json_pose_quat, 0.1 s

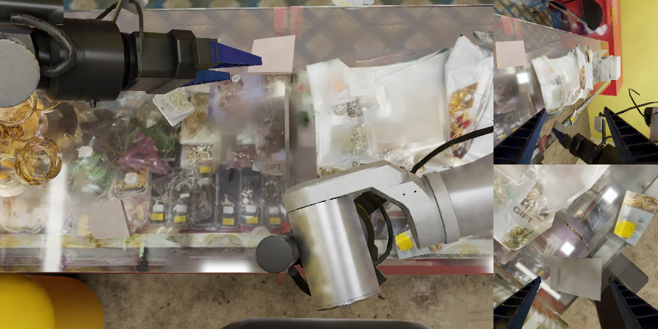R 258 -95 23, 18 -19 -97, -76 -65 -1, 93. L 445 43 196, 21 -85 -49, -11 -52 85, 80. Camera 154 4 893, 24 4 -97, 0 -100 -4
{"right": {"position": [0.258, -0.095, 0.023], "rotation": [0.050, 0.901, -0.413, 0.122], "gripper": 0.093}, "left": {"position": [0.445, 0.043, 0.196], "rotation": [0.491, 0.863, 0.002, 0.120], "gripper": 0.080}}

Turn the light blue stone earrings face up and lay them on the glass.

{"right": {"position": [0.256, -0.095, 0.014], "rotation": [0.052, 0.902, -0.411, 0.120], "gripper": 0.088}, "left": {"rotation": [0.492, 0.863, 0.003, 0.120], "gripper": 0.079}}
